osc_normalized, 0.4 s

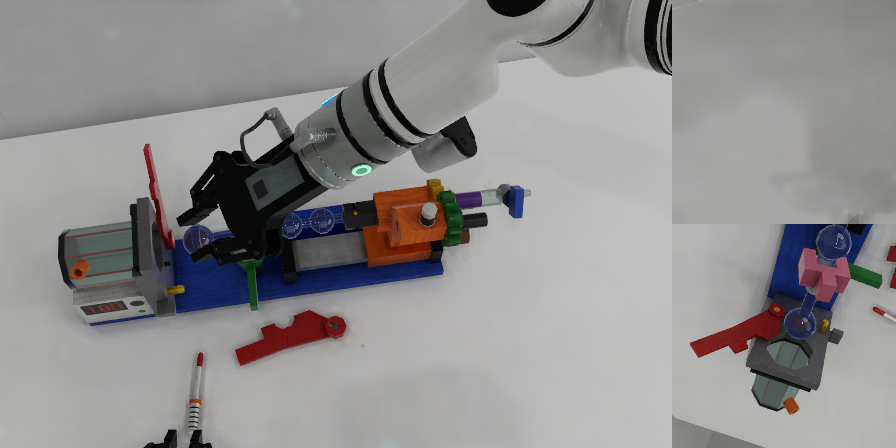R 395 122 236, 0 73 -69, -93 -25 -26, 25. L 271 178 47, 65 -10 -76, 16 99 0, 18. Camera 110 55 785, 45 -7 -89, -15 -99 0

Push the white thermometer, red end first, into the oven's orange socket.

[0.000, 0.000, 0.000, 0.000, 0.000, 0.000, 0.17, 0.071, -0.011, -0.110, 0.007, -0.008, -0.003, 0.40]
